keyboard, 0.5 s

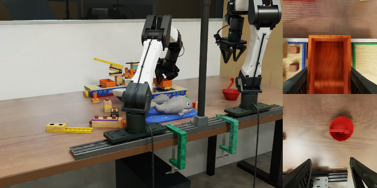R 409 175 1345, -2 98 20, 86 -8 50, 57. L 105 292 1426, -22 87 44, 88 -1 47, 52. Camera 379, 0 24 97, 100 0 0

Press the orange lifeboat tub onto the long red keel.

R> x1 L> x11
